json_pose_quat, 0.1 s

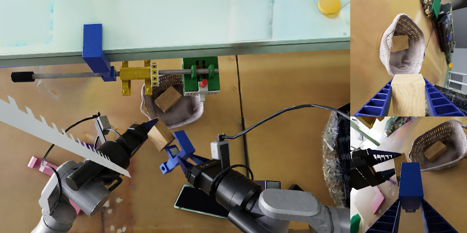R 320 -24 179, 56 62 -55, 28 -76 -58, 36. L 414 74 159, 65 -46 -60, 39 -48 79, 54. Camera 253 2 924, 24 0 -97, 0 -100 0
{"right": {"position": [0.320, -0.024, 0.179], "rotation": [0.342, -0.880, -0.033, -0.328], "gripper": 0.036}, "left": {"position": [0.414, 0.074, 0.159], "rotation": [0.378, 0.826, 0.343, 0.239], "gripper": 0.054}}

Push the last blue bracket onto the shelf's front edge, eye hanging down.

{"right": {"position": [0.339, -0.052, 0.192], "rotation": [0.294, -0.896, -0.023, -0.331], "gripper": 0.000}, "left": {"position": [0.434, 0.056, 0.152], "rotation": [0.386, 0.818, 0.351, 0.243], "gripper": 0.012}}
